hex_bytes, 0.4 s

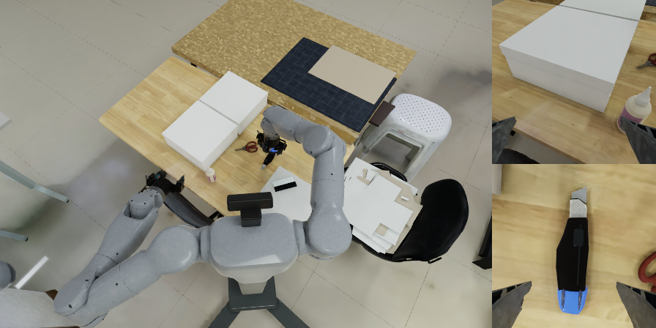R 98 1205 701, 0 100 0, -89 0 46, 68. L -315 1089 520, 17 58 80, 98 -1 -21, 83. Camera 1267, -1 89 47, 100 2 0

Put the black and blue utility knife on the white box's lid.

8137E99F18078067FE2A2800800800800800800000
